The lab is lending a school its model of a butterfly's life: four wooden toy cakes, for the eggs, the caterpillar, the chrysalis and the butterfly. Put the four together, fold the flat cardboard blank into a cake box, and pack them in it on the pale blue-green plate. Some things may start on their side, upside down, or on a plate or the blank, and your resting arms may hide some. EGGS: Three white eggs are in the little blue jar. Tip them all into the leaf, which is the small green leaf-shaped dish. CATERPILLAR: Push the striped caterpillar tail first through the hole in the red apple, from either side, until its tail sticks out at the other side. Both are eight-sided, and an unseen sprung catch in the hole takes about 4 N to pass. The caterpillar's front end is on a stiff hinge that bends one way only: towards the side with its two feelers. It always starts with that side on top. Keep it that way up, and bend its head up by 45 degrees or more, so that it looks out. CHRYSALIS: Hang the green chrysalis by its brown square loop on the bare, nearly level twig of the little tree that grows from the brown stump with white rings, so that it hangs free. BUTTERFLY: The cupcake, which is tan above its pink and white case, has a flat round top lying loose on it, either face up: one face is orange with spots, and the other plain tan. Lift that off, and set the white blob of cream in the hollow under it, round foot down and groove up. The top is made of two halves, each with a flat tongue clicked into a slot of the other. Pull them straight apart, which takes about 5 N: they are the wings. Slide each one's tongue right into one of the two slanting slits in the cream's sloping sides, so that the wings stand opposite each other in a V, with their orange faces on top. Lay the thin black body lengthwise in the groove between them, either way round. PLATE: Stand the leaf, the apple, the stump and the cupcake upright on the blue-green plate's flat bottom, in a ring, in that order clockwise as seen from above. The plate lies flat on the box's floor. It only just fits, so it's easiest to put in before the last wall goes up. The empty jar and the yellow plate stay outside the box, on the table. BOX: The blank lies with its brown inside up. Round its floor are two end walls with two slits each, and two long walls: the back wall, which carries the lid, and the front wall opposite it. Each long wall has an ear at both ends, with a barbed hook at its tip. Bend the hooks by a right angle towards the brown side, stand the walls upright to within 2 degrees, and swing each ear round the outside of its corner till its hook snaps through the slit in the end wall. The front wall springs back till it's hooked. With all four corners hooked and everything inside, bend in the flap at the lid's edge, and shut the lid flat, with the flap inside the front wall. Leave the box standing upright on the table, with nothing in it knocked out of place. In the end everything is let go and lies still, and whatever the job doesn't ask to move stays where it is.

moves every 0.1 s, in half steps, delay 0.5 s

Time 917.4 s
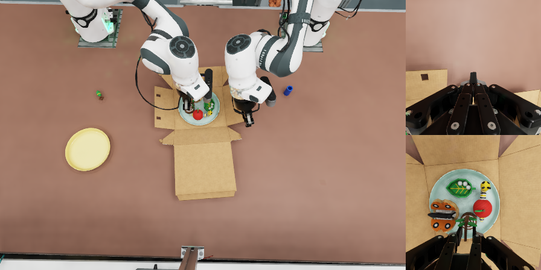C571 R483717362499600501496501400025e396589416 L543709333524592468508465407000e576583442

R497468502
R497440502
R493410504500504500500
R487390509503508501500
R468408516506524501500
R451436520506538501500
R437468524507548500500
R427488528507552500500
R426494526506554498506
R429492522505554497506
